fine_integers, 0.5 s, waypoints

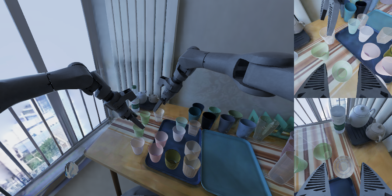R 561 -57 121, 27 32 -91, 77 -64 0, 103. L 414 77 118, 24 -52 -82, -90 -43 0, 99. Base. Camera -118 26 580, 87 1 -50, 0 -100 0
56072,-5684,12117,-26286,-12233,-5783,10313,41365,7676,11815,23051,-14538,7205,9862,0,0,0

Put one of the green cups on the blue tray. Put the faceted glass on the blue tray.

56194,-5513,7908,-26251,-12267,-5819,10358,41626,7751,7372,23056,-14536,7230,9864,1,3,-6
